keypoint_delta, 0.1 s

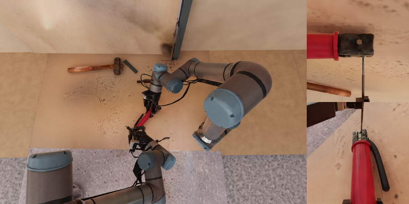R -24 1065 268, -20 74 -64, -65 39 65, 33. L -138 1011 168, -69 41 59, -61 11 -79, 2. Camera 1103, 0 95 31, 100 0 0

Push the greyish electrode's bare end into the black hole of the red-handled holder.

R500500500479513522522487479 L499500500488502484514497518
